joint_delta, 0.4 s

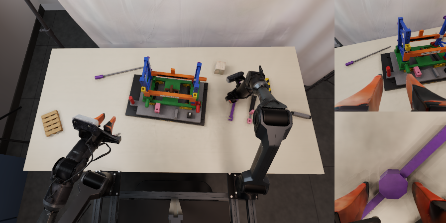R joints -3 126 -83 6 51 -32, 416 -321 19, 5 3 -100, 41 -91 -1, 66. L joints -11 36 -36 2 36 -2, 214 234 296, 84 -26 -48, -30 -95 -1, 30. Camera 2 -3 980, 33 3 -94, 2 -100 -3

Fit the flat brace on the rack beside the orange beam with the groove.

R500506498504488498496 L500500500500500500501
